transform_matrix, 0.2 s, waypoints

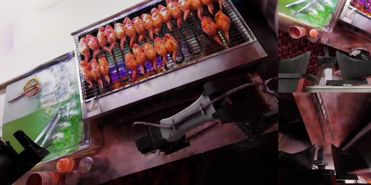R 106 -32 103, -1 -12 -99, 97 -25 3, 49. L 269 383 422, 47 1 -88, 3 -100 0, 87. Camera 12 -3 890, 44 1 -90, -54 -80 -27
right matrix: 0.255 0.967 -0.005 0.106 0.960 -0.254 -0.121 -0.032 -0.118 0.026 -0.993 0.103; gripper: 0.049
left matrix: 0.882 0.031 0.471 0.269 0.028 -1.000 0.014 0.383 0.471 0.001 -0.882 0.422; gripper: 0.087

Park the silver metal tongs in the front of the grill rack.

right matrix: 0.194 0.981 -0.015 0.101 0.976 -0.195 -0.101 -0.012 -0.102 0.005 -0.995 0.092; gripper: 0.048
